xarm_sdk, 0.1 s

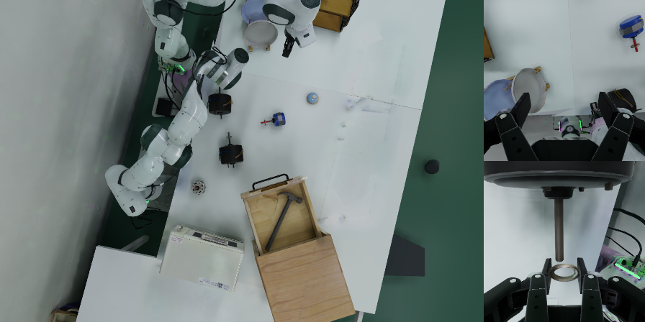R 261 270 67, -34 -7 -94, -91 -24 35, 32. L 554 395 366, -5 2 -100, -6 -100 -1, 87. Camera 503 -193 1554, -1 5 -100, 97 25 0
right.set_servo_cartesian([260.6, 269.5, 67.2, 159.5, 1.2, -75.5])
right.set_gripper_position(309)
left.set_servo_cartesian([554.5, 394.7, 366.5, -179.2, 2.8, -3.5])
left.set_gripper_position(844)

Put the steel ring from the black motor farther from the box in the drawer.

right.set_servo_cartesian([265.9, 256.8, 127.4, 163.4, 6.3, -68.2])
right.set_gripper_position(3)
left.set_gripper_position(850)
